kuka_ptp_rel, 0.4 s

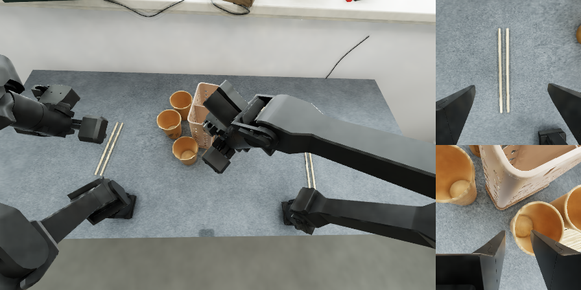R joints 54 73 50 -45 9 -2, 184 -38 114, 35 21 -91, 78 -60 16, 28. L joints 35 63 50 -66 9 40, 175 342 125, 24 -3 -97, -9 -100 1, 86. Camera -27 -2 546, 41 -3 -91, 4 -100 5

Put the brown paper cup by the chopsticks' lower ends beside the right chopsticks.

R: PTP_REL {A1 -0.21, A2 2.00, A3 -2.09, A4 4.12, A5 -0.08, A6 -0.19}
R: GRIP(28.1)
